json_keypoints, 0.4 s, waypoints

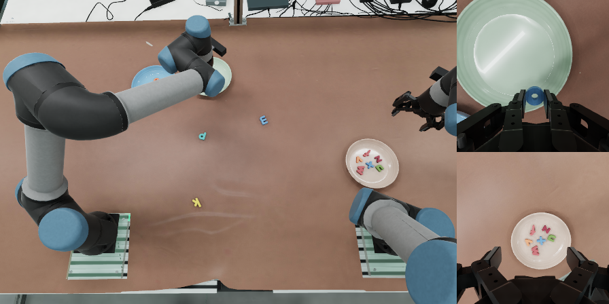R 330 -518 255, 0 0 -100, -58 -82 0, 85. L 602 144 88, 0 0 -100, -68 -73 0, 24. Camera -50 36 1046, 33 2 -94, 0 -100 -2
{"right": {"points": [330.0, -518.2, 375.4, 360.0, -474.9, 255.5, 299.3, -560.4, 255.2]}, "left": {"points": [601.9, 143.2, 207.9, 586.9, 127.6, 87.9, 616.6, 159.6, 88.0]}}

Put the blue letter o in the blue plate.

{"right": {"points": [330.5, -518.7, 375.3, 360.4, -475.3, 255.5, 300.2, -560.8, 255.2]}, "left": {"points": [602.7, 316.2, 197.1, 596.4, 308.4, 77.1, 608.4, 324.8, 77.1]}}
